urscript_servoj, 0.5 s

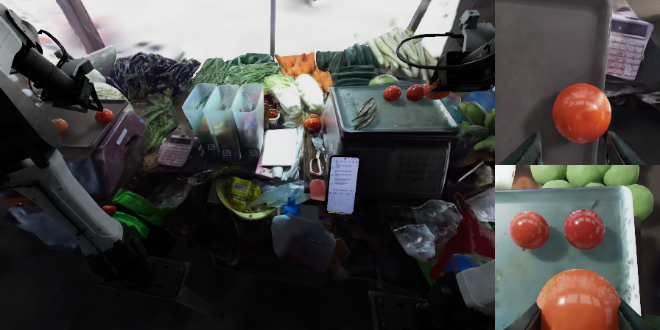R joints -7 96 98 -56 -6 -7, 431 -341 355, 59 4 -81, 5 -100 -1, 39. L joints 38 107 111 -75 10 28, 348 541 325, 37 6 -93, 14 -99 -1, 43. Camera -77 3 651, 62 16 -77, 16 -98 -7
servoj([-0.1160, 1.6760, 1.7054, -0.9748, -0.1087, -0.1285]) # right
rq_move(152) # right
servoj([0.6639, 1.8641, 1.9332, -1.3012, 0.1827, 0.4874]) # left
rq_move(142) # left

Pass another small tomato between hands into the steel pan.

servoj([-0.1220, 1.6806, 1.7078, -0.9651, -0.0988, -0.1243]) # right
rq_move(158) # right
servoj([0.6682, 1.8717, 1.9299, -1.3012, 0.1775, 0.4877]) # left
rq_move(144) # left
